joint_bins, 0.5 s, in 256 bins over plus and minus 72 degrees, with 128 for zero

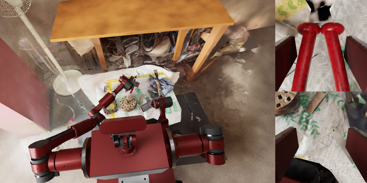R joints 121 -107 -102 -116 -15 122 -18, 394 -155 158, 46 6 -89, 36 -92 13, 53. L joints -130 -122 129 -47 4 67 -20, 658 -53 75, 43 -26 -86, -51 -86 1, 51. Camera -138 -39 1256, 51 -3 -86, -11 -99 -3

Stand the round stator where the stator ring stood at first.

128 139 142 113 137 140 116 143 124 122 128 158 131 105 121 28
